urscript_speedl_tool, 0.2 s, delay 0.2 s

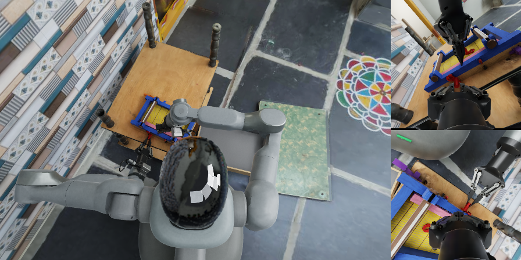R -171 1119 417, -44 90 5, -87 -42 -24, 0. L -223 1147 397, 9 40 91, 73 59 -34, 13. Camera 1533, 2 93 36, 100 -2 0

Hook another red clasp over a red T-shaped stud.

speedl(in_tool([0.000, 0.000, 0.000, 0.00, 0.00, 0.00]), a=5) # right
rq_move(255) # right
speedl(in_tool([-0.005, 0.001, 0.006, 0.20, -0.01, 0.41]), a=5) # left
rq_move(255) # left
